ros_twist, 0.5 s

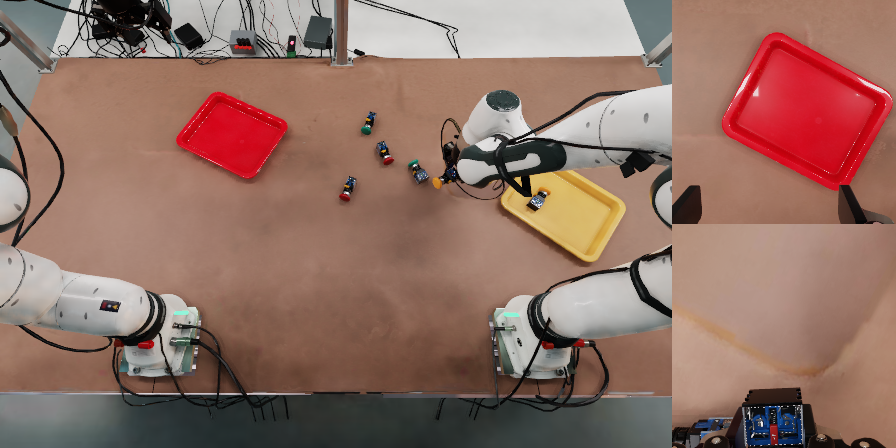R 432 -341 90, 2 -2 -100, -88 -48 -1, 38. L 605 465 430, 11 -4 -99, 1 -100 4, 88. Camera -76 14 1034, 34 1 -94, 1 -100 -1

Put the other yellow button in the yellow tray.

right_twist: {linear: {x: -0.001, y: 0.000, z: 0.000}, angular: {x: 0.00, y: 0.01, z: 0.00}}
right_gripper: {position: 0.000}
left_twist: {linear: {x: 0.000, y: 0.000, z: 0.000}, angular: {x: 0.00, y: 0.00, z: 0.00}}
left_gripper: {position: 0.088}
